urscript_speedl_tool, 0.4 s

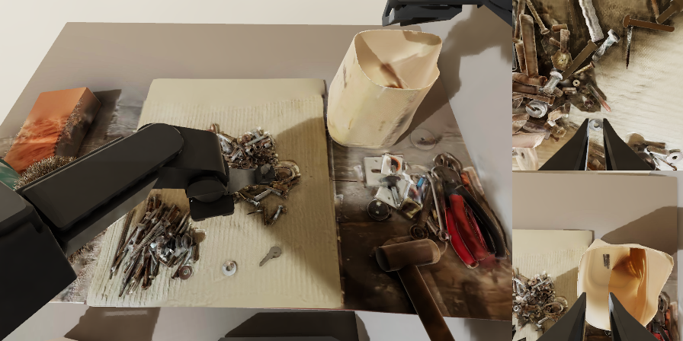R 194 242 344, -1 90 44, 100 0 3, 22. L -70 484 156, -1 100 -1, 21 -1 -98, 14. Camera 507, 1 91 42, 100 -1 0

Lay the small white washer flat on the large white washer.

speedl(in_tool([0.000, 0.000, 0.000, 0.00, 0.00, 0.00]), a=5) # right
rq_move(197) # right
speedl(in_tool([0.004, 0.110, -0.068, 0.03, 0.00, 0.00]), a=5) # left
rq_move(229) # left
